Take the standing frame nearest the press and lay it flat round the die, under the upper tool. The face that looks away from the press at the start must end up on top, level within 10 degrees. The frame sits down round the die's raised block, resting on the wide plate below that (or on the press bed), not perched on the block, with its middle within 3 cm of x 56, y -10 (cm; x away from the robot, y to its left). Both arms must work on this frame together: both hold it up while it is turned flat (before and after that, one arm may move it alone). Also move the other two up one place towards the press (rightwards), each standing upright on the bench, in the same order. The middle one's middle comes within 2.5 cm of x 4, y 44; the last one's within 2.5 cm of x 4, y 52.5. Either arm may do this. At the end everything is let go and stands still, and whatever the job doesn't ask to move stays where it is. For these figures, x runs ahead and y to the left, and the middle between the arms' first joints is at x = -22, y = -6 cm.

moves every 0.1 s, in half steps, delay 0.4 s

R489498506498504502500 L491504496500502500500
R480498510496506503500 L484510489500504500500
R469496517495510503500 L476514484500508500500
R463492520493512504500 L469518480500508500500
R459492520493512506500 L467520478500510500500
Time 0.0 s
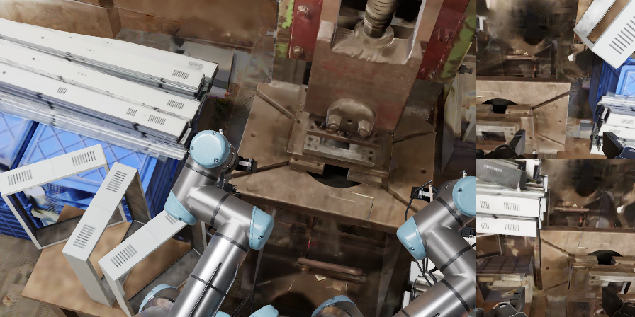C558 R623814419512588546403502522088 L497817446511589544403501524088

R458492523493512506500 L467520478500510500500
R458492523493512506500 L465520477500510500500
R458492523493514506500 L465520477500510500500
R458492523493514506500 L465520477500510500500
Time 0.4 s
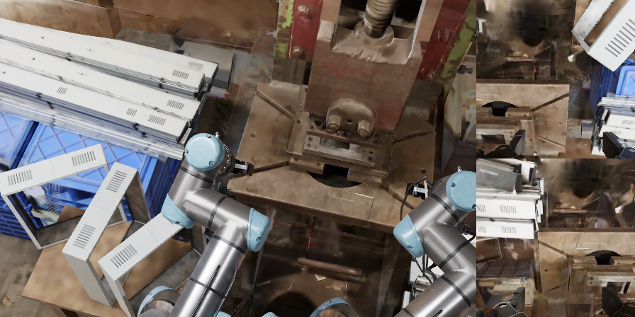C558 R619814421512589544403501526088 L495819444512589544403500526088

R458492523491514506500 L465520477502510500500
R458492523491514506500 L465520479502510500500
R456492523491512506500 L467520478502510500500
R455492521491512506500 L467520478500510500500
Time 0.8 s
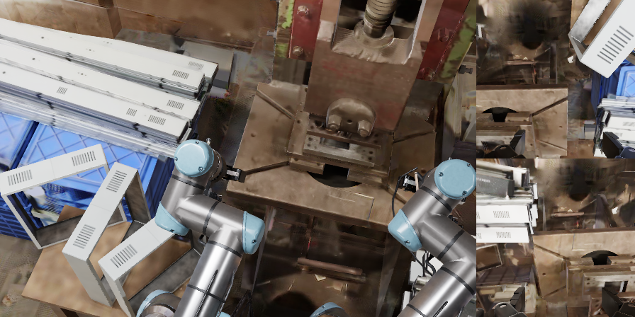C558 R614813424512591541405499531088 L491821441514589543405500530088

R455492521493512506500 L467520476500510500500
R455492521493514506500 L465520477500510500500
R456492523493514506500 L465520477500510500500
R456492523493514506500 L465520477500510500500
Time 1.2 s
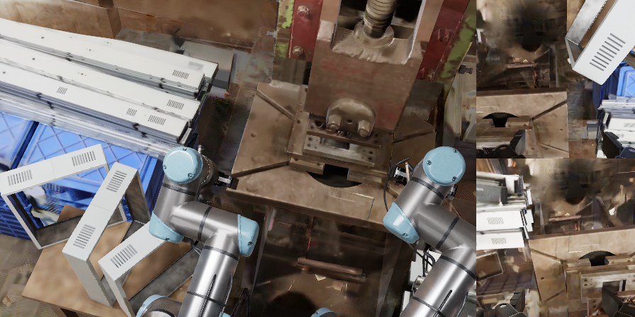C558 R609812426512592536407498536088 L486824439516589543406500534088

R456492523491514506500 L465520479500510500500
R456492523491514506500 L465520479500510500500
R458492523491514506500 L465520479500510500500
R457492521493514506500 L465520477502510500500
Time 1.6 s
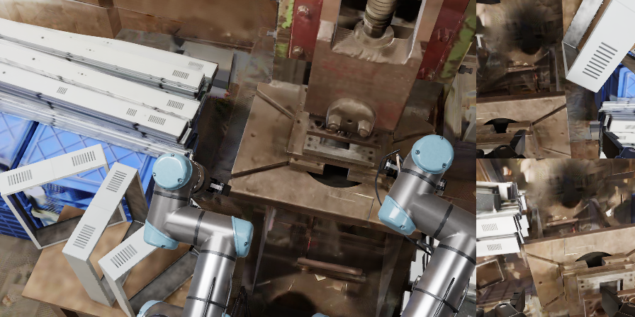C558 R604812429512594533409497541088 L482826436518589542407500538088

R457494521493512506500 L467520476502510500500
R455494521493512506500 L467520476502510500500
R456494523493512506500 L467520476500510500500
R456492523491514506500 L465520479500510500500
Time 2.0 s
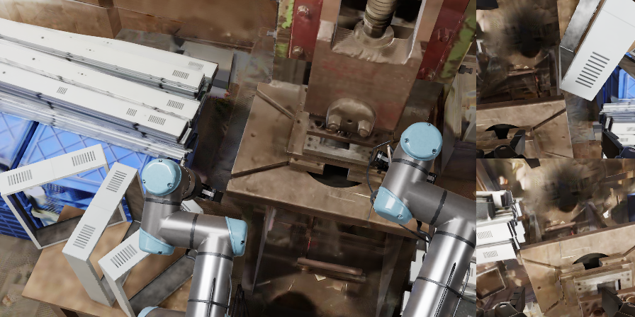C558 R599811432511595529412496547088 L478829433519589542409500541088

R456492523491514506500 L465520479500510500500
R456492523491514506500 L465522479500512500500
R455492521493514506500 L465522477500512500500
R455492521493512506500 L465522477500510500500
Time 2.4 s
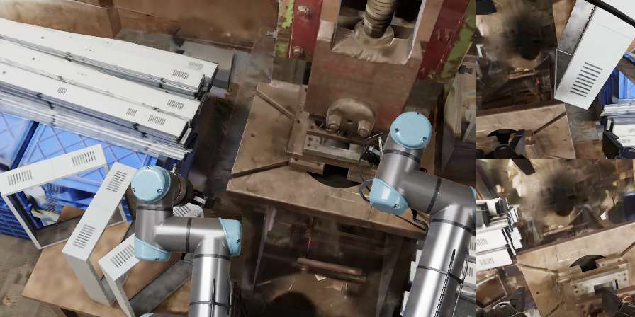C558 R593810434510596525414496551088 L474831431521589541411500545088

R455492521493512506500 L465522477500510500500
R456492523493512506500 L465522477500510500500
R456492523491514506500 L467522478500510500500
R456492523491514506500 L467522478500510500500
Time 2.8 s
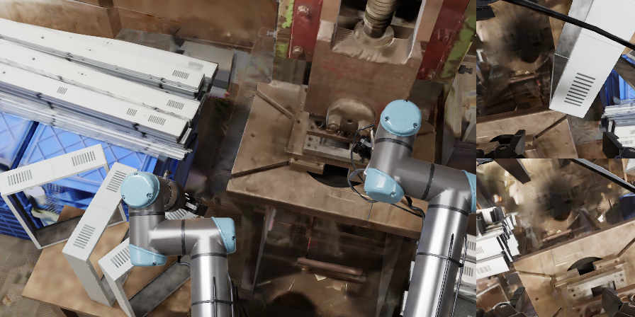C558 R588809437509597521417495556088 L470833428523589540413500549088

R456492523491514506500 L467522478500510498500
R456492523491514506500 L465522477500510498500
R455494521493514506500 L465522477500510498500
R455494521493514506500 L465522477500510500500
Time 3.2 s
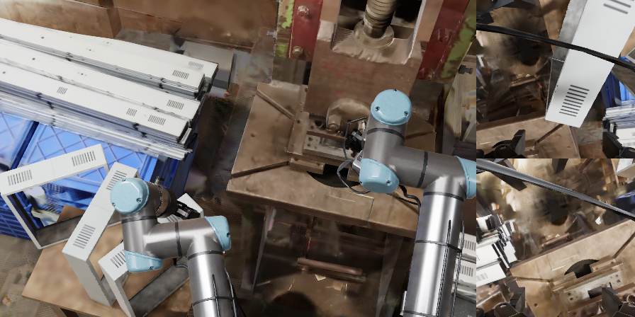C558 R583809440508598518421495561088 L465836425524588540415500553088

R455494521493512506500 L465522477500510500500
R456492523493512506500 L465522477500510500500
R456492523491512506500 L465522479500510500500
R456492523491514506500 L465522479500510500500
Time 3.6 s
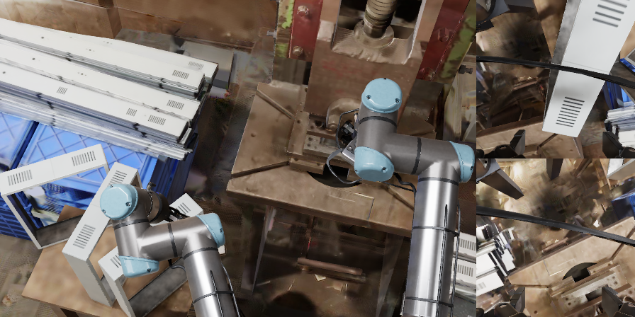C558 R578808442506599514424496565088 L462838423526588539417500556088

R456492523491514506500 L465522479500510500500
R456492523491514506500 L465522477500510500500
R456494523493514506500 L467522476500510500500
R455494521493514506500 L467522476500510500500
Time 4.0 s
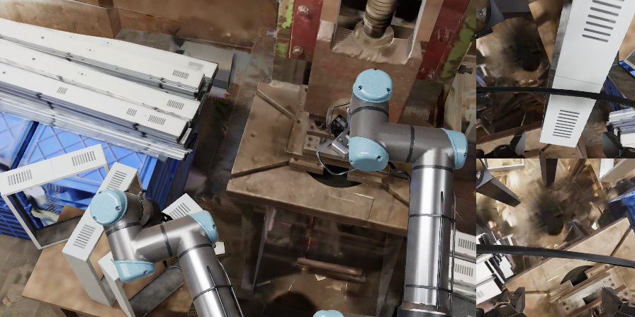C558 R572807445504599510428496569088 L457840420528588538420500559088

R455494521493512506500 L467522476500510500500
R455492521493512506500 L465522479500510500500
R457492521493512506500 L465520479500510500500
R465494517493510506500 L472514483500508500500
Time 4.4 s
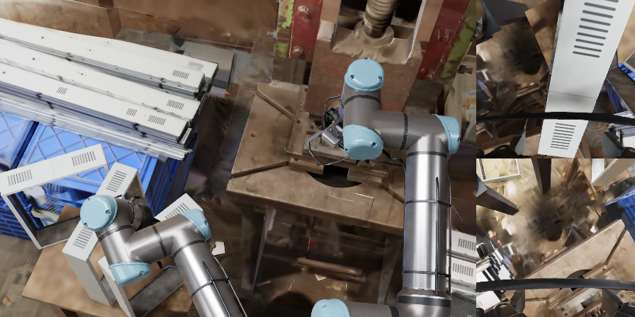C558 R568806447503600507432497573088 L453843417529588537422500562088

R469494517495510505500 L474512485500508500500
R471496516495508503500 L477512486500508498500
R471496516495508503500 L477512486500508498500
R470496514495508503500 L479512486500506500500
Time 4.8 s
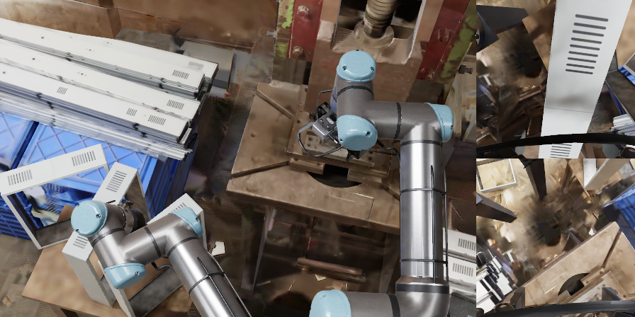C558 R562806450501600503436498577088 L449846414531588535425500566088

R472496514495508503500 L479512488500506500500
R474496513495508503500 L481510487
R478496511496508503500 L484510489
R482496510496506503500 L484508491500504500500
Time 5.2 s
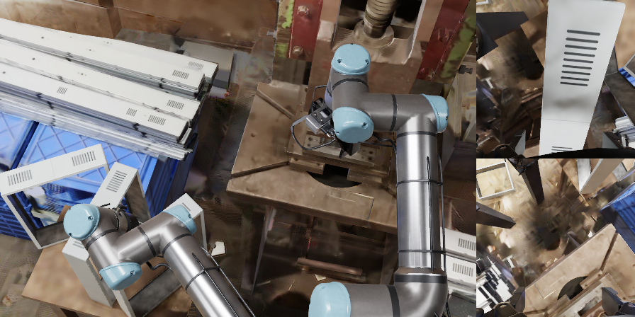C558 R558805452499600501439499579088 L446847413532588534427500568088

R485496507 L486508491
R487496507 L486506493500504500500
R489498506 L486506493
R491498504498502502500 L489506494500504500500
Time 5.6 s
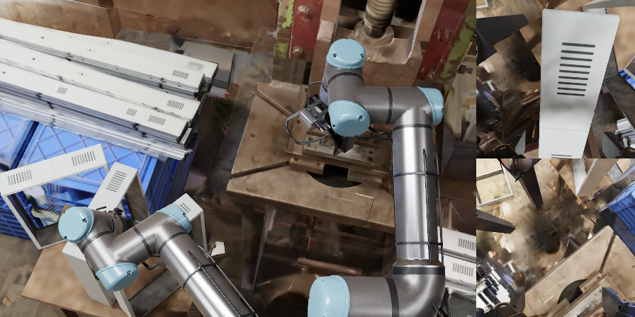C558 R555805454498600499442500581088 L444849411533588534428500570088

R493498504 L489506494
R493498504 L491504496
R495498503 L491504496500504500500
R495498503 L493504495
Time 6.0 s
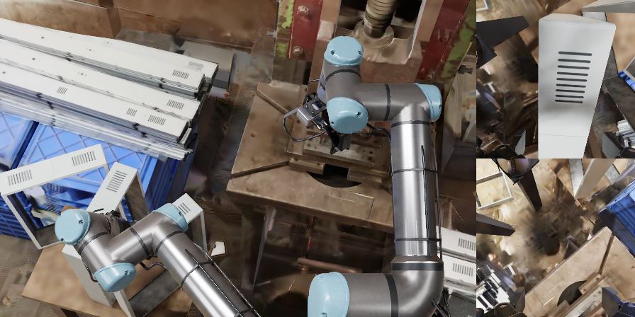C558 R554804454497600498443500582088 L442850410533588533429500571088

R495498503500502500500 L493502495
R495498503 L493502495
R495500503 L493502497
R495500503 L493502497
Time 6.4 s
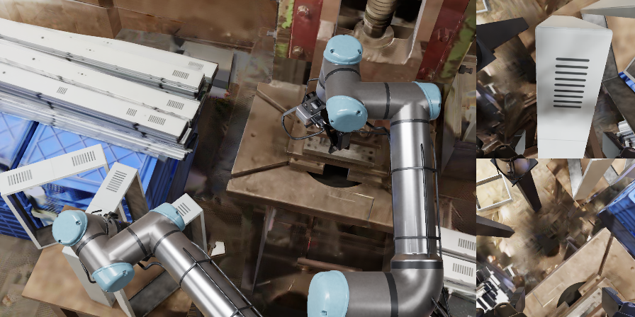C558 R553804455496600498444500583088 L441850409533588533430500571088

R496500503498502500500 L493504497500502500500
R496498503 L493504497
R496498503 L493504497
R495498503 L493502497
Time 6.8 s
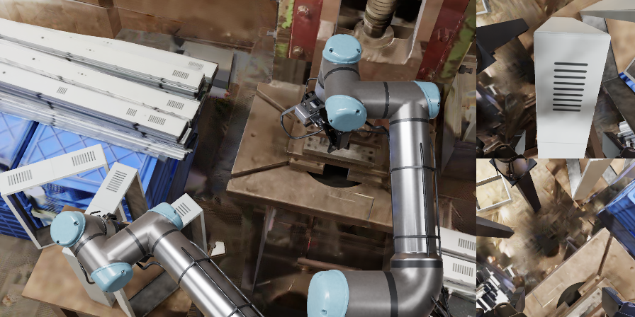C558 R552804455496600498444500583088 L440851409534588532431500572088

R494498501 L493502497500502500500
R496500501 L495502497
L496500499
hold
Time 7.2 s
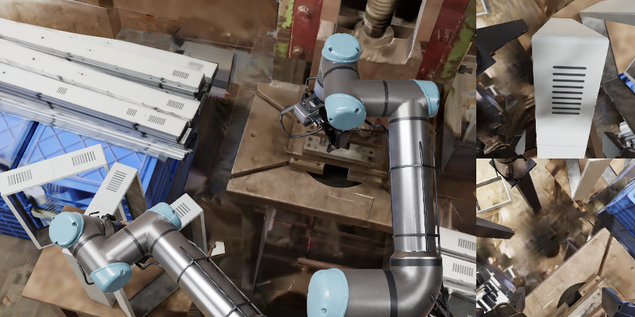C558 R552804455496600497445500583088 L439851408534588532431500572088

hold
hold
hold
L500512500
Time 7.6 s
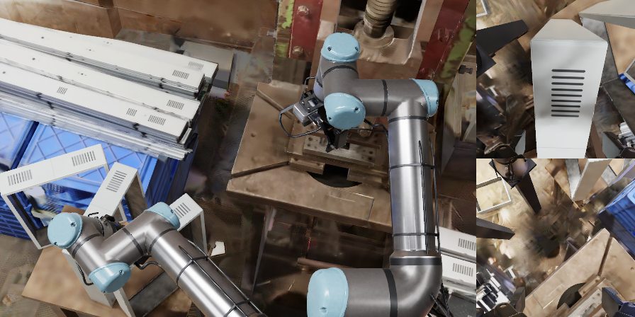C558 R551804455496600497445500583088 L439851408534589532432500573088

L500524500
L500532500
L502540500
L502544500
L502548500
L502542500
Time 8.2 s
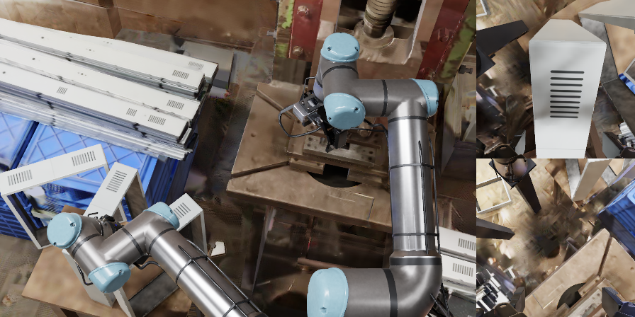C558 R551804455496600497445500583088 L439852408534589532432500573088

L502536500
L502526500500502498467
L502516500500502498467
L500510500500502500467
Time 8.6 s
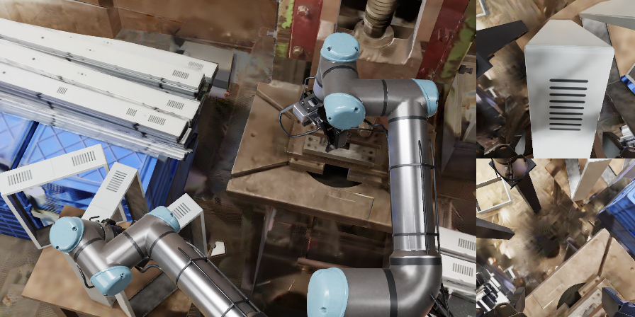C558 R551804455496600497445500583088 L439857408534589532432500573088

L500506500
L500504500500500500476
L500504500500500500483
L517460493500500500483
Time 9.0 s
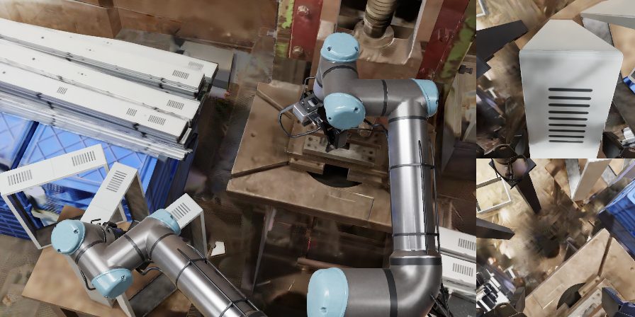C558 R551804455496600497445500583088 L439860408534588532432500573088

L534416487500500500483
L534416487
L527428491
L517456493
L509476496
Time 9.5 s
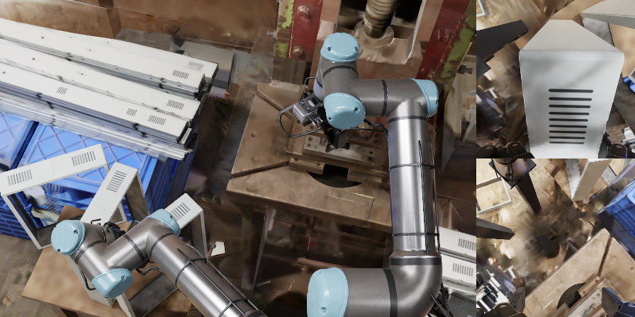C558 R551804455496600497445500583088 L439860408535588531432500574073

L506488499
L504494499
L502496500
hold
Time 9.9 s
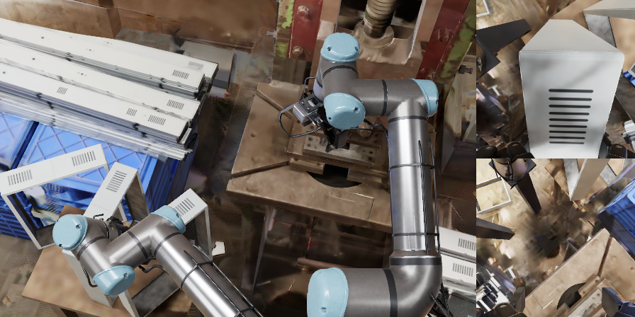C558 R551804455496600497445500583088 L442851406535588531432500574073

hold
L504492511500504500490
L516474540500516500490
L539450580500532500490
L568426625500552500490
L602406663500568500490
L640392686500580500490
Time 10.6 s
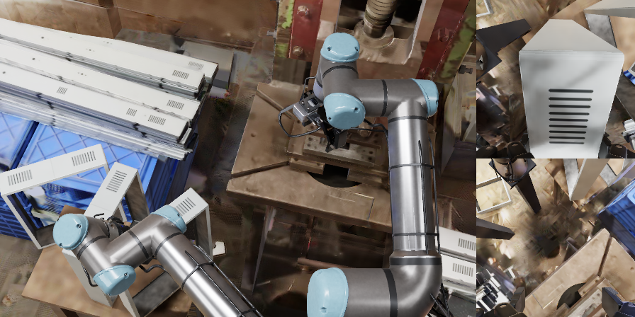C558 R551804455496600497445500583088 L443850406535588531432500574073

L620414649500564500490
L642416647500566500490
L651422633500564500490
L655428620500562500490
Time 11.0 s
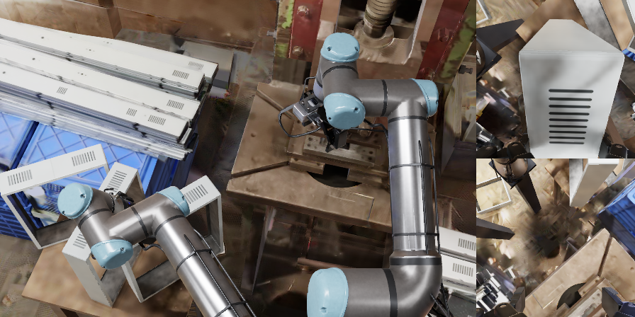C558 R551804455496600497445500583088 L450842419540588524447500585073

L636440595500552500490
L597460564500536500490
L560476537500522502490
L533488520500512502490
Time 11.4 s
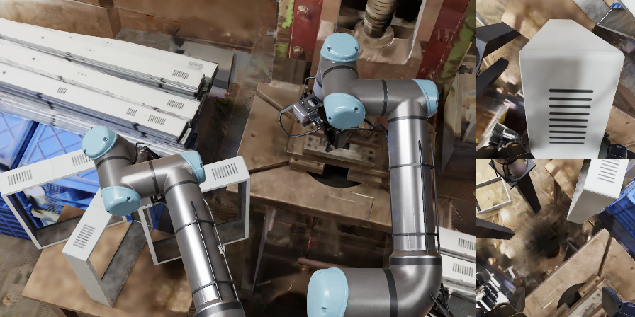C558 R551804455496600497445500583088 L463833436545588514470501595073

L516494509
L507498505
L504500501
hold
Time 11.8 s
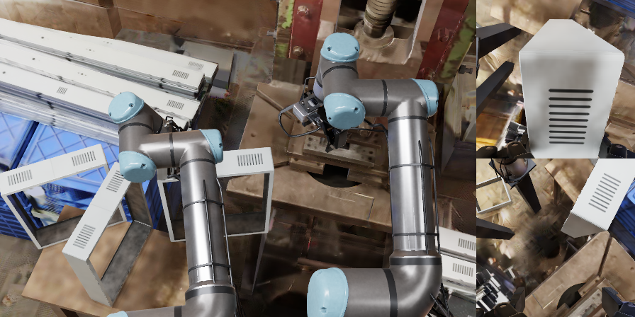C558 R551804455496600497445500583088 L479826447546588504490500600073

hold
hold
R494500501500504500500
R480506502500508500500
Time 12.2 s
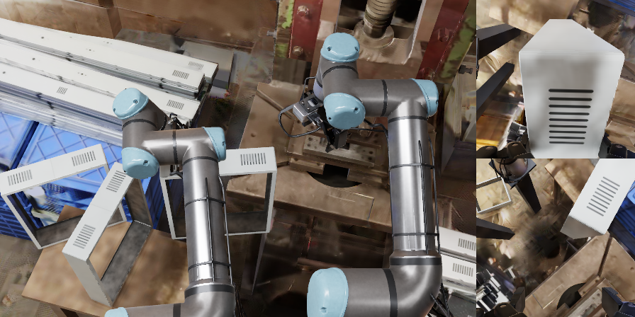C558 R551804455496600497445500583088 L480825448546589503492500600073

R460512502500516498500
R433520501500526498500
R408530500501534496500
R387538496501542496500
R370544492501548496500
R360546485503550495500
R357548480503552495500
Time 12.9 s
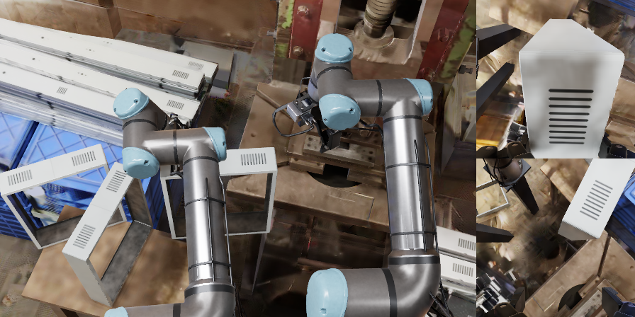C558 R547805456496600497450501587088 L480825448546589503492500600073

R361546477503550495500
R372542475503546495500
R391536475502538498500
R418528480502528498500
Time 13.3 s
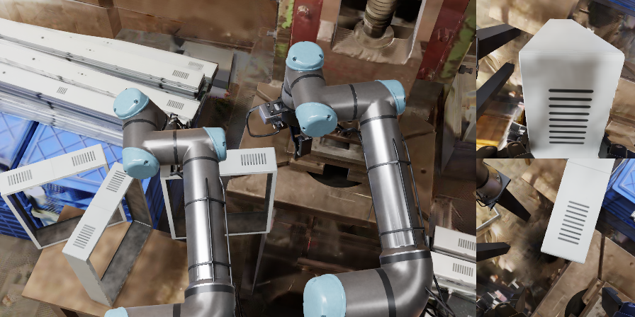C558 R535809455497600498464501593088 L480825448546589503492500600073

R446520486502518500500
R468512492500510500500
R483508495
R491504498
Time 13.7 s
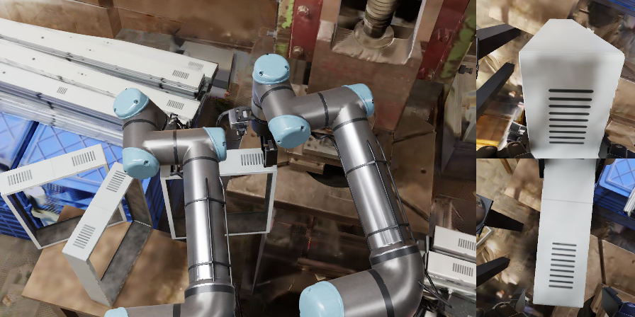C558 R517815452499600500486500599088 L480825448546589503492500600073

R496502499
hold
hold
hold
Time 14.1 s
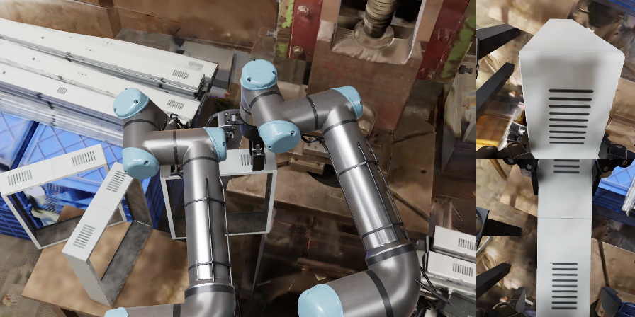C558 R513816451499600500491500600088 L480825448546589503492500600073

R498510502
R499520504
R497528505
R497532505
R499526504
R498524502
R500522502
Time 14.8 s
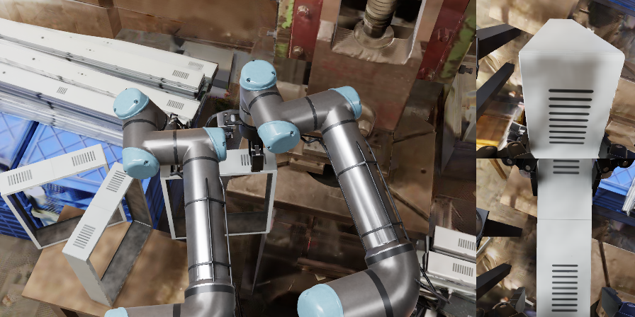C558 R512817451499600500492500600088 L480825448546589503492500600073

R500522500
R500522500
R500520500
R500518500
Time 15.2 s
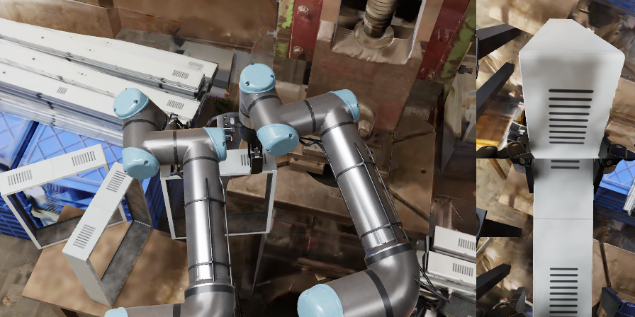C558 R512821451499600500492500600088 L480825448546589503492500600073

R500516500
R502512500
R502512498
R502510498
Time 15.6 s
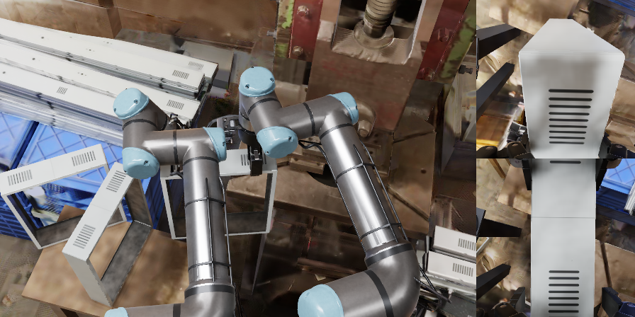C558 R512824451499600500492500600088 L480825448546589503492500600073

R502510500
R500508500
R500506500502500500467
R500502500502500500467
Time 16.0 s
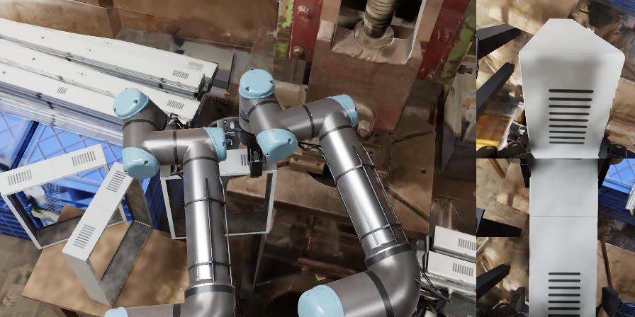C558 R512826451499600500492500600088 L480825448546589503492500600073

R500502500502500500467
hold
R502500500500500500477
R502500500500500500482
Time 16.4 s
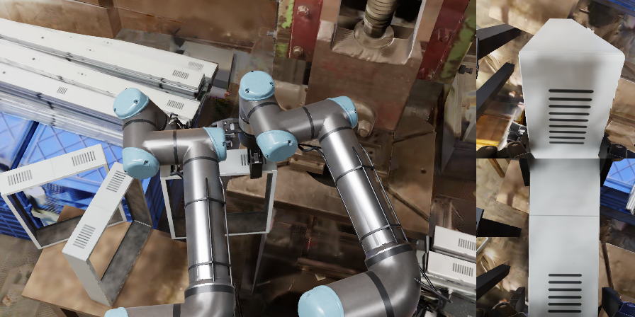C558 R512827451499600500492500600088 L480825448546589503492500600073

R502490500500500500482 L500490500
R502480500500500500482 L500480500
R502480500 L500480500
R502482500 L500484502
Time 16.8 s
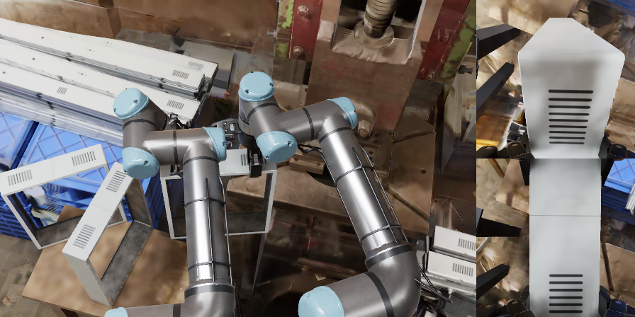C558 R512827451500600500492500600073 L480825448546589503492500600073

R500490500 L500490502
R500494500 L500494502
hold
hold
hold
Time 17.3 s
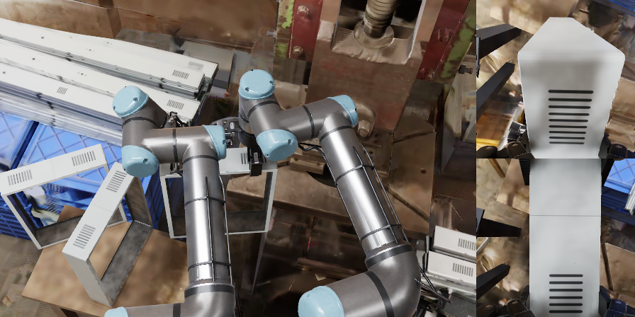C558 R512825451499600500492500600073 L480823448546589503492500600073

hold
R504500507516500501490 L502502508515500501490
R505502515531502502490 L503504516531500502490
R507506523547502503490 L504510522546500503490
R508510527558502505490 L506514527556500503490
R508516529562502504490 L508520531560500504490
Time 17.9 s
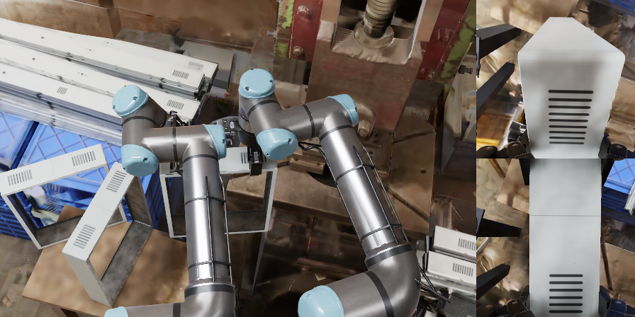C558 R512824451499600500492500600073 L480823448546589503492500600073

R510520531562502506490 L508524531562500504490
R510524531560502504490 L509528533560500504490
R512526530558502505490 L511532533558502505490
R509524527550502504490 L508528529550502504490
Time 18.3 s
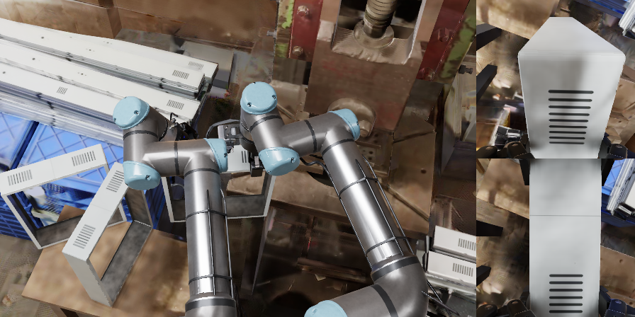C558 R512825454498599516492484598073 L481824450545588517493484598073

R511526524547502503490 L508530527548502505490
R511526524546500503490 L508532527546500503490
R511526524544500503490 L508530527544500503490
R511528524544500503490 L509532527544500503490
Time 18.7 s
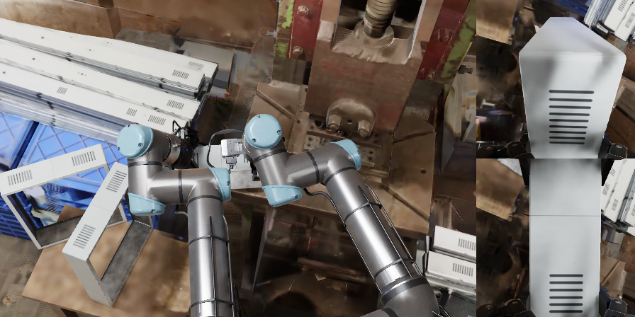C558 R513828458497593538493462592073 L482826454544582536493463593073

R511528526544500503490 L510534529544500503490
R511528524541502502490 L508534527542500504490
R511530524541502502490 L508534527541500502490
R511532526539502502490 L508536529539502502490
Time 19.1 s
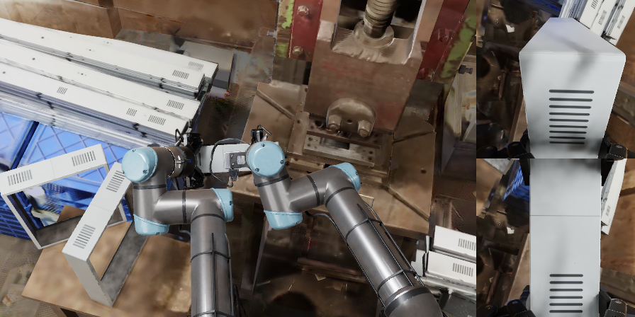C558 R514832461496582557495443582073 L483831458543573553495443582073

R511532526539502502490 L509536527537502503490
R511532526537502503490 L509536527537502503490
R511532526537500503490 L509536527537500503490
R511534526537500501490 L509536527537500503490
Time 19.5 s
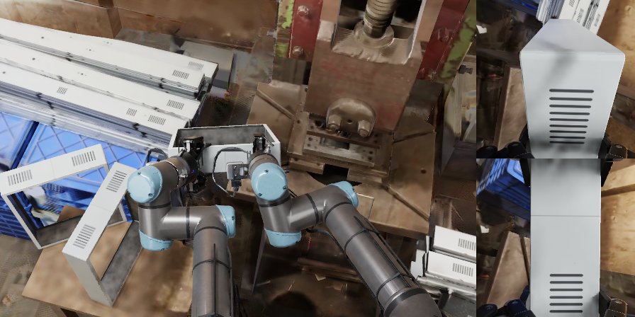C558 R516836465495571570496430571073 L484834461542563565496430571073

R511530524533500501490 L509534525533500501490
R513530524533502501490 L511534524531500502490
R513532524533502501490 L511534524531502502490
R513532524533502501490 L511536526531502502490
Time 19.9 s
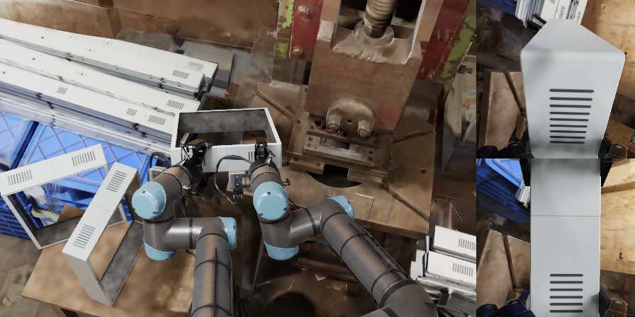C558 R517840468495559580497419559073 L485839465542553574497419559073

R513532524533502501490 L511536526531502502490
R513532524531500502490 L511536526531502502490
R513534526531500502490 L511536526529500502490
R513534526529500500490 L511538526529500502490
